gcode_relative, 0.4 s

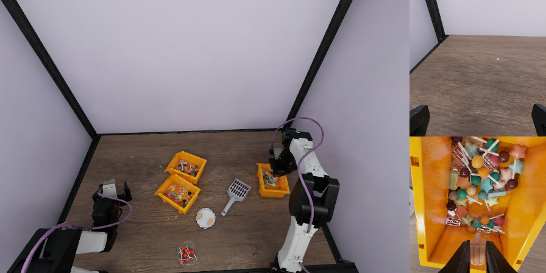R 376 -389 110, -2 4 -100, 6 -100 -5, 12. L 361 330 97, 95 20 -23, 20 -98 -5, 87. Camera -55 -30 873, 66 -5 -75, -5 -100 1

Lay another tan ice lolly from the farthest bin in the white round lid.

T1 G91 G1 X-35.3 Y85.2 Z-0.7 A0.2 B-0.4 C-12.7 S9.4
T2 G91 G1 X0.0 Y0.0 Z0.0 A0.0 B0.0 C0.0 S87.6
